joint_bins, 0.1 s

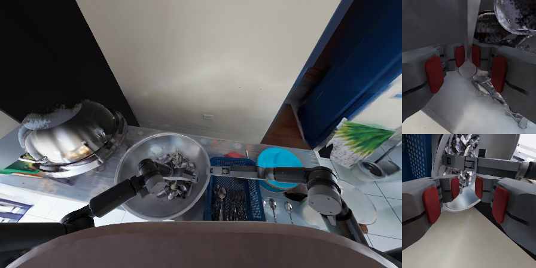R joints -102 93 -134 134 11 -80 37, 363 -48 253, 31 72 -62, -19 68 70, 35. L joints -97 -104 142 -73 -3 62 135, 401 46 37, 20 -41 -89, 19 91 -37, 20. Torso joints 227. Base. Head 0 50. Camera 78 0 892, 63 0 -77, 0 -100 0

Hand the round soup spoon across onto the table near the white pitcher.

128 128 128 128 128 128 128 78 128 128 128 128 128 128 128 48 128 128 128 128 128 128
